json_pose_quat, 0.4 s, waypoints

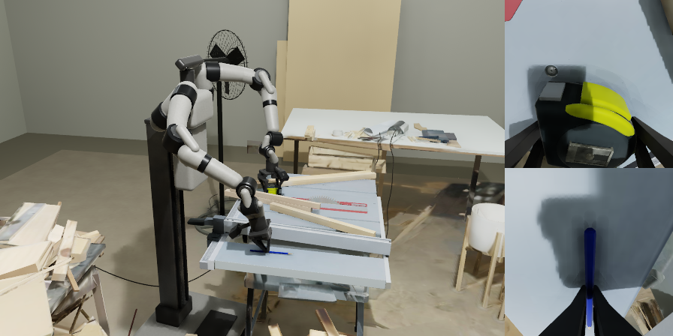R 448 -335 14, 26 10 -96, -19 98 5, 5. L 302 163 26, -1 0 -100, -63 -77 1, 69. Camera 886 -1646 819, -33 88 -34, 94 35 0
{"right": {"position": [0.448, -0.335, 0.014], "rotation": [0.134, -0.093, 0.986, 0.038], "gripper": 0.005}, "left": {"position": [0.302, 0.163, 0.026], "rotation": [0.002, 0.941, -0.337, -0.005], "gripper": 0.069}}

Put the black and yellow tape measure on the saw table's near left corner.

{"right": {"position": [0.445, -0.332, 0.061], "rotation": [0.131, -0.093, 0.986, 0.039], "gripper": 0.000}, "left": {"position": [0.299, 0.175, 0.069], "rotation": [0.001, 0.937, -0.348, -0.003], "gripper": 0.028}}
